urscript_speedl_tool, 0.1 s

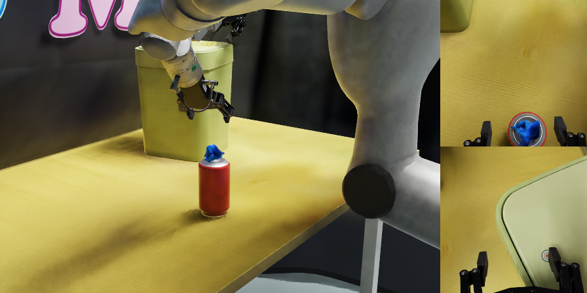R 2 162 1512, -54 68 -50, -67 0 74, 67. L -24 271 1110, 25 70 67, 94 0 -35, 69. Camera 484, 0 29 96, 100 0 0

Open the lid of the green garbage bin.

speedl(in_tool([-0.031, -0.009, 0.040, 0.03, 0.02, 0.03]), a=5) # right
rq_move(16) # right
speedl(in_tool([0.125, -0.079, 0.046, 0.17, 0.37, -0.17]), a=5) # left
rq_move(0) # left
